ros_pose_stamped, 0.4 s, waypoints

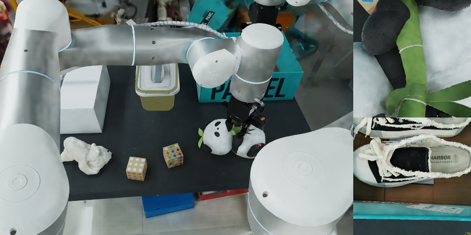R 857 -338 259, 2 -1 -100, 5 -100 1, 84. L 598 -241 121, 0 0 -100, -72 -69 0, 37. Camera 47 -20 870, 64 -3 -77, -5 -100 0
right_pose: {position: {x: 0.8572, y: -0.3383, z: 0.2588}, orientation: {x: 1.000, y: 0.024, z: 0.008, w: 0.004}}
right_gripper: {position: 0.0844}
left_pose: {position: {x: 0.5983, y: -0.2405, z: 0.1213}, orientation: {x: -0.919, y: 0.394, z: -0.002, w: 0.001}}
left_gripper: {position: 0.0365}

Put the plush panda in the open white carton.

left_pose: {position: {x: 0.5983, y: -0.2412, z: 0.1235}, orientation: {x: -0.919, y: 0.394, z: -0.001, w: -0.001}}
left_gripper: {position: 0.0000}
